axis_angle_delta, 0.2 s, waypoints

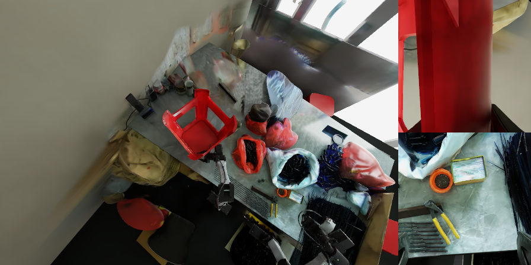R 272 -255 311, 46 1 -89, -2 -100 -2, 98. L 201 571 162, -48 80 -35, -82 -55 -15, 45. Camera 81 469 1316, 24 18 -95, 59 -81 -1

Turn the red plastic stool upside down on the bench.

right position: 0.0 0.0 0.0
left position: -1.4 -0.8 0.1; rotation: 0.39 0.38 0.84 3.6; gripper: 0.0
